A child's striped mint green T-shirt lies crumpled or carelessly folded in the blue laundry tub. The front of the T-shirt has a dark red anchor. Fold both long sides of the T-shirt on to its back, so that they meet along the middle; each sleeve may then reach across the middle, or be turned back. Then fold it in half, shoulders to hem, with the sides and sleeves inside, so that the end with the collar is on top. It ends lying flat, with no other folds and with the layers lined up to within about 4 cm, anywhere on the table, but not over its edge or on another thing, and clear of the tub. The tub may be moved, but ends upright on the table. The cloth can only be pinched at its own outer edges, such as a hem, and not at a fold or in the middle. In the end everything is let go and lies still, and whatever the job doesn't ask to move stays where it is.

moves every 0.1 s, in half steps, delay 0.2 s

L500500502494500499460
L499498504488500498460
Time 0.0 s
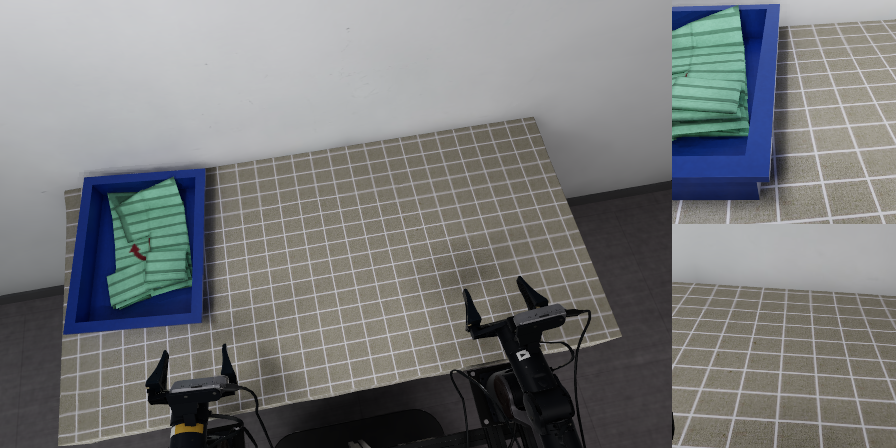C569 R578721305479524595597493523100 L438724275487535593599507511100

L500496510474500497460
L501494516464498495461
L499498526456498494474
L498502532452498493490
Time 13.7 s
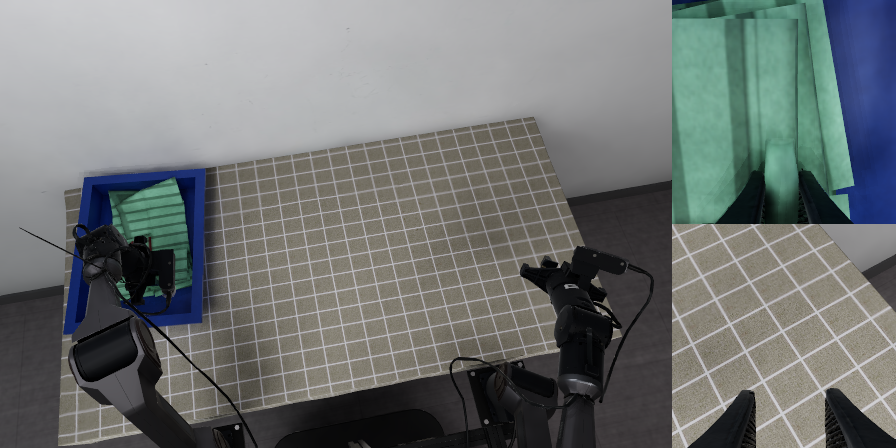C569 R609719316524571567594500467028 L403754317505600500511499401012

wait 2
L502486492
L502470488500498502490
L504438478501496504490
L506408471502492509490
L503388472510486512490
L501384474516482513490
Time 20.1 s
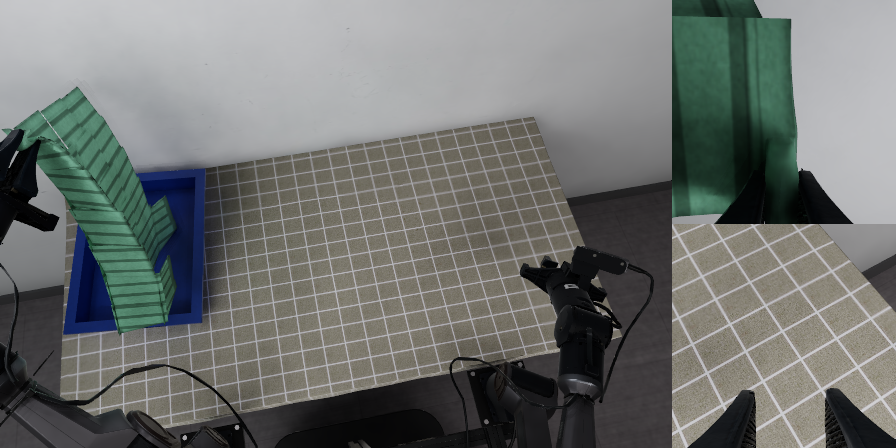C569 R609719316523571567594500467028 L410620325518505598455411513012

L503466486509494506490
L505466485509496506490
L507470485509496506490
L506478489507498505490
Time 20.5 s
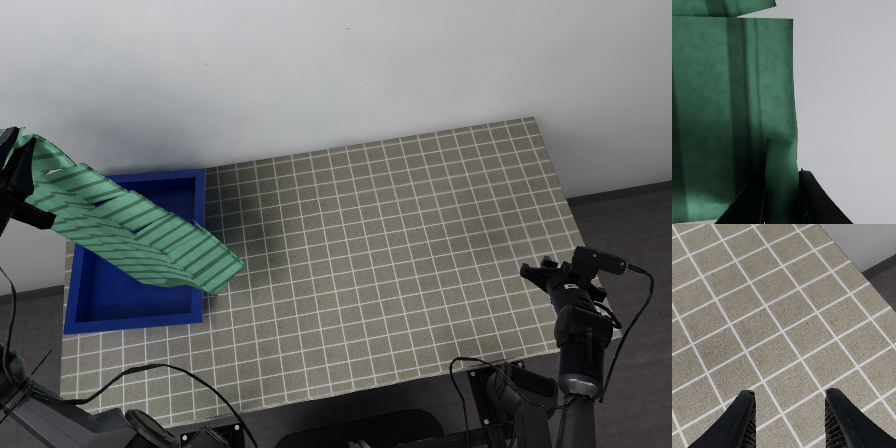C569 R609719316523571567594500467028 L410619324517504599455411511012

L508486491506498503490
L505492495
L503496496
hold
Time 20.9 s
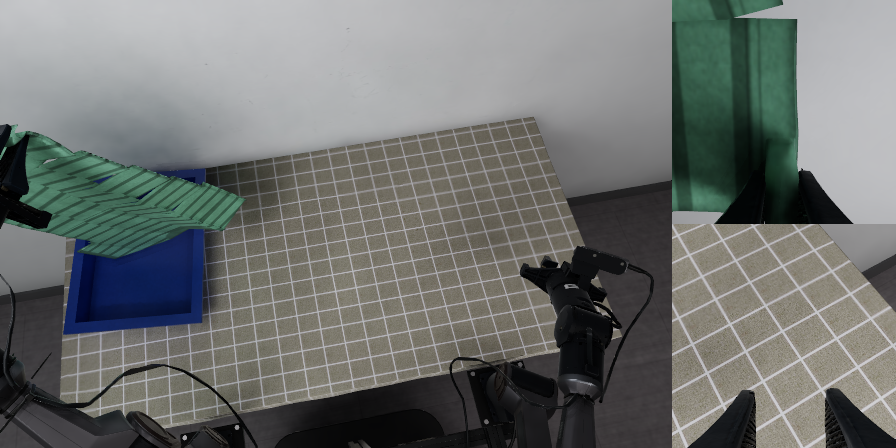C569 R609719316524571567594500467028 L410616323515501599457410507012

L500504502
hold
hold
hold
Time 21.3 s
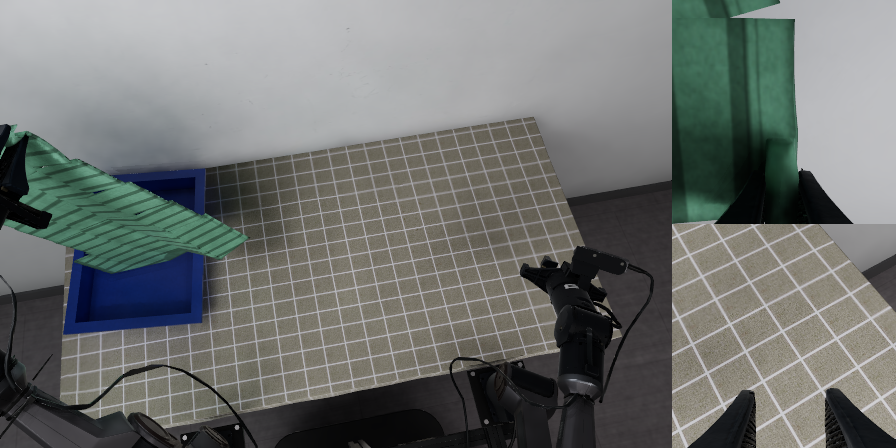C569 R609719316523571567594500467028 L410616323515501599457410507012

hold
hold
hold
hold
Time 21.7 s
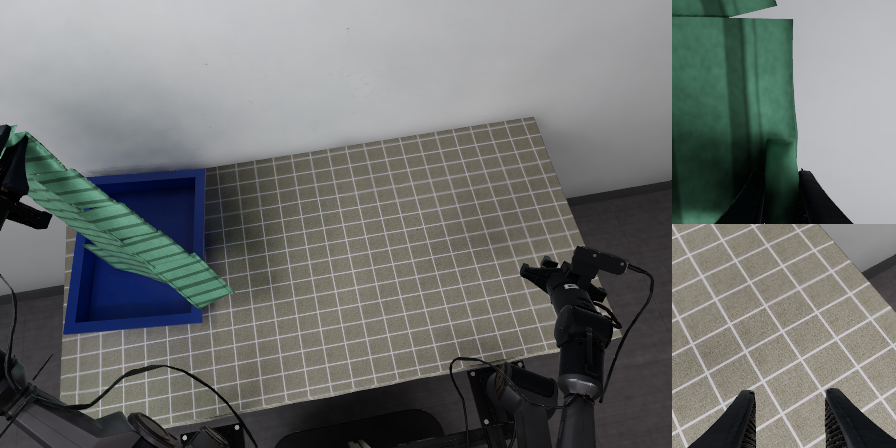C569 R609719316523571567594500467028 L410616323515501599457410507012

hold
hold
hold
hold
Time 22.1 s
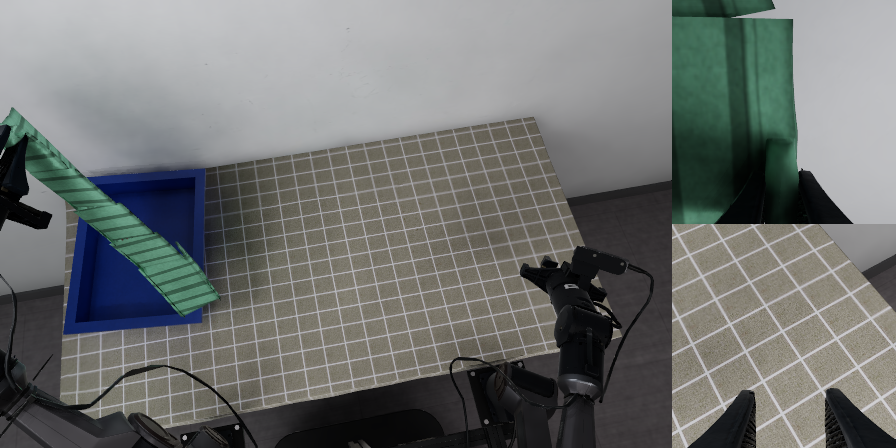C569 R609719316523571567594500467028 L410616323515501599457410507012

hold
hold
hold
hold
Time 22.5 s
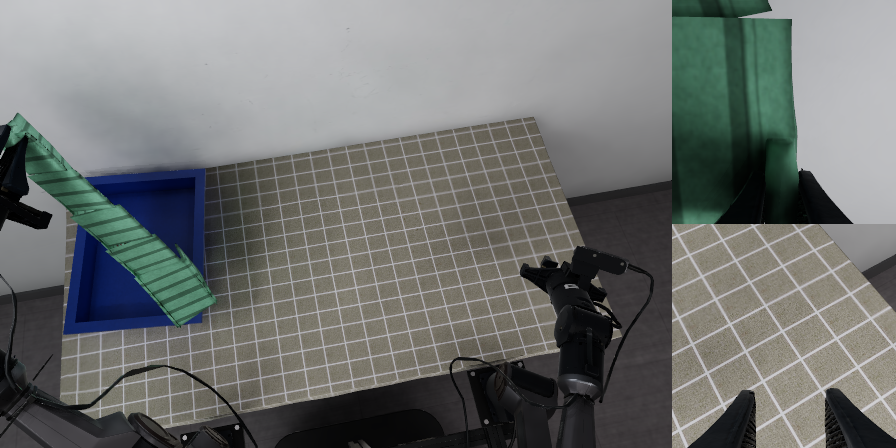C569 R609719316523571567594500467028 L410616323515501599457410507012

hold
hold
hold
hold
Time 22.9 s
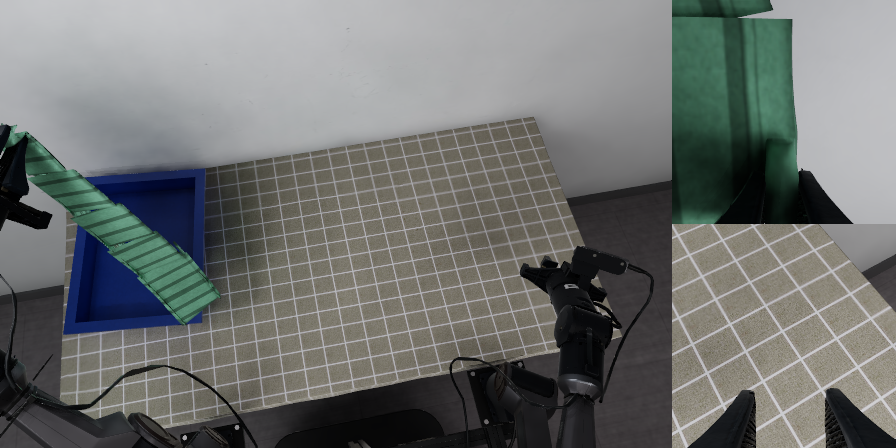C569 R609719316523571567594500467028 L410616323515501599457410507012

hold
hold
hold
hold
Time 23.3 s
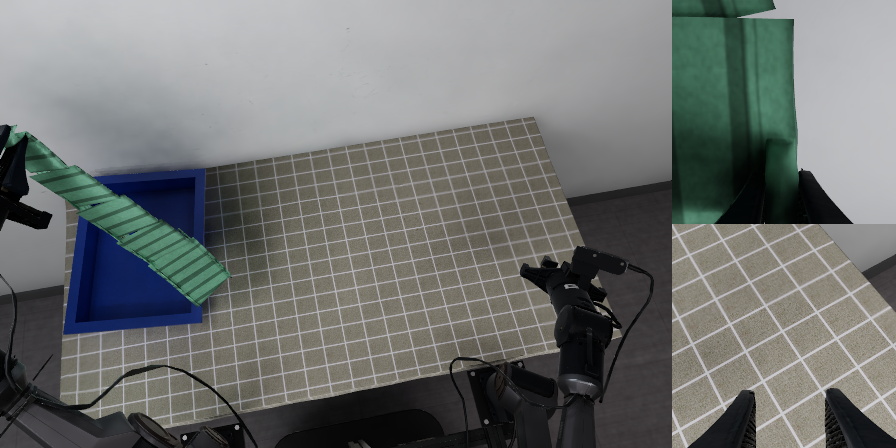C569 R609719316523571567594500467028 L410616323515501599457410507012

hold
hold
hold
hold
